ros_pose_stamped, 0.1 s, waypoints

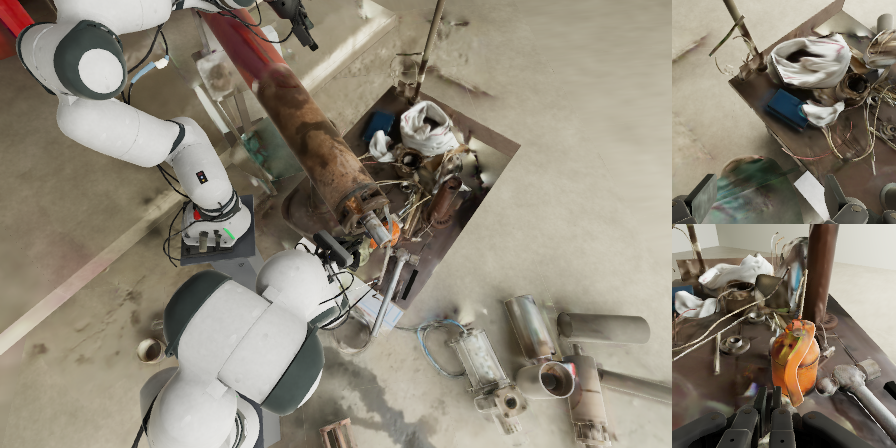R 399 140 98, 73 53 -43, 58 -81 0, 9. L 339 662 405, 49 1 -87, 3 -100 0, 89. Camera 273 -294 1137, 6 44 -90, 99 -14 0
right_pose: {position: {x: 0.3987, y: 0.1399, z: 0.0984}, orientation: {x: -0.806, y: -0.257, z: -0.508, w: 0.165}}
right_gripper: {position: 0.0089}
left_pose: {position: {x: 0.3393, y: 0.6622, z: 0.4054}, orientation: {x: -0.967, y: -0.013, z: -0.255, w: 0.003}}
left_gripper: {position: 0.0885}

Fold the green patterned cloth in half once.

right_pose: {position: {x: 0.3973, y: 0.1325, z: 0.0902}, orientation: {x: -0.809, y: -0.257, z: -0.503, w: 0.162}}
right_gripper: {position: 0.0002}
